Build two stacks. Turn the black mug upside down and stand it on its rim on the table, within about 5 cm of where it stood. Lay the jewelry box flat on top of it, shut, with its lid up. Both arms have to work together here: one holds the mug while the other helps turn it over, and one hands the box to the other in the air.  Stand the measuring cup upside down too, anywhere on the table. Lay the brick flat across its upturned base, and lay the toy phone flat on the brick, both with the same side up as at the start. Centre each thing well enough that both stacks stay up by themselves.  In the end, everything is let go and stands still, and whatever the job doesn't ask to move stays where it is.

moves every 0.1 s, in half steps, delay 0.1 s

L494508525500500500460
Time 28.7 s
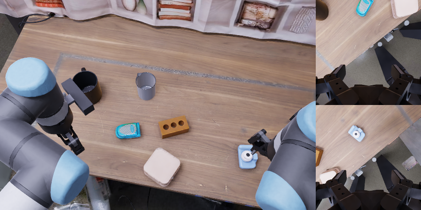C564 R570684297503600503562501422085 L445690318498600496564499424085

L488518551500500500460
L481532589502500500460
L475538606502500500470
L472544622502500500484
L471546625
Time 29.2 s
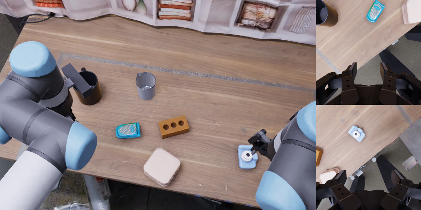C564 R570684297503600503562501422085 L441696334498600498564499424042

L471546627
L471546627502500498500
L471546627
L471548627
L472546620
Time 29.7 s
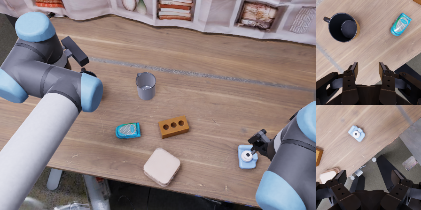C564 R570684297503600503562501422085 L435706363500600499564499424040

L475544616502500500500
L479534593
L482528574
L490516536
L494510515
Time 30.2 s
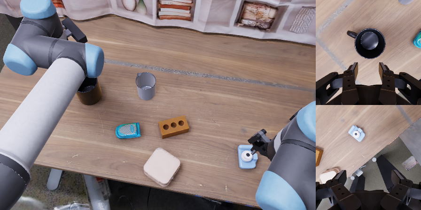C564 R570684297503600503562501422085 L430713385500600500564500424040

hold
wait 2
L519518491
L540534483500502500500
L568558472500504500500
L579570466500506500500
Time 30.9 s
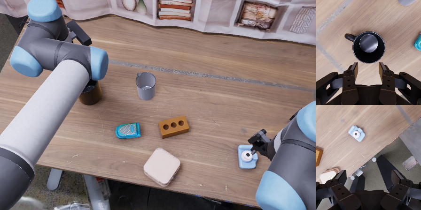C564 R570684297503600503562501422085 L434718384500600500564500423040

L564580473
L539584481
L513570492
L507556493
L502540498498502500490
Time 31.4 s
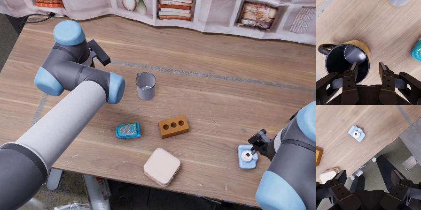C564 R570684297503600503562501422085 L445734380500600500562500422040

L502540498498502500490
L500526498498502500490
L499514496
L499504496
L499504496
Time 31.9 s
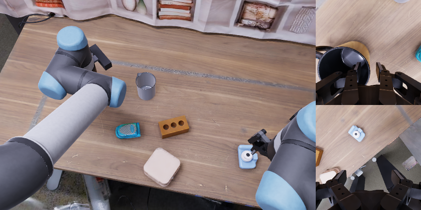C564 R570684297503600503562501422085 L445739380500600500561500421030

L499504496
hold
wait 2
L500500498500500500470
L502500500500500500470
L502498500500500500471
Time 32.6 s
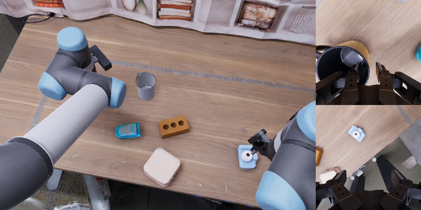C564 R570684297503600503562501422085 L445740380500600499561500421022

L500494502502500500485
L500478500502500500495
L500462502502500500495
L500430502502500500495
L503408504
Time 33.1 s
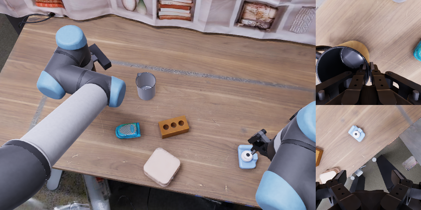C564 R570684297503600503562501422085 L445736379500600499561500421005

R476494516499498508465 L509392492522514500495
R455486532497494517465 L517392483541530501495
R420476556495490527466 L522416472557542502495
R404470569494486534481 L524440472561544502495
R388466580492486538500 L525458469563544501495
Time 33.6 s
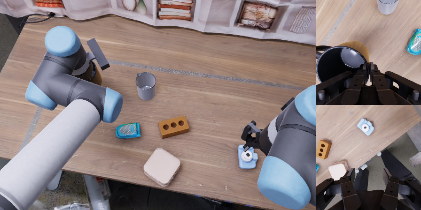C564 R561682303491600501565506424052 L447717376501597524546520414005

R386464580492484538500 L525458469563546503495
R384464581492486538500 L525458469562546504495
R386464580493484540500 L525458467562546504495
R386464580493486540500 L527458467561544502495
R386464580493484540500 L526458465561544502495
